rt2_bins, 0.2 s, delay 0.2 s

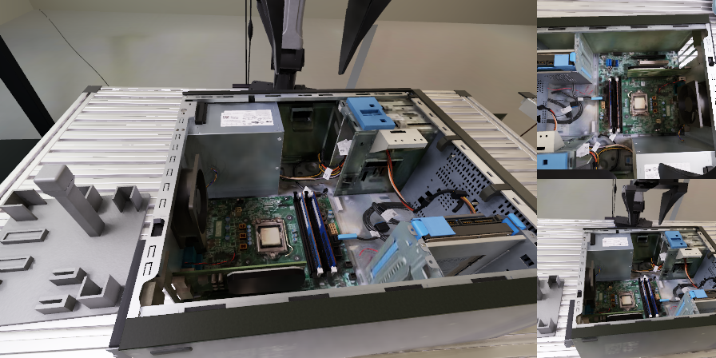R 382 74 263, 46 13 -88, 28 -96 0, 74. Camera 688 82 382, -68 -11 -73, -20 98 5

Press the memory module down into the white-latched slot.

0 128 128 128 128 128 128 1
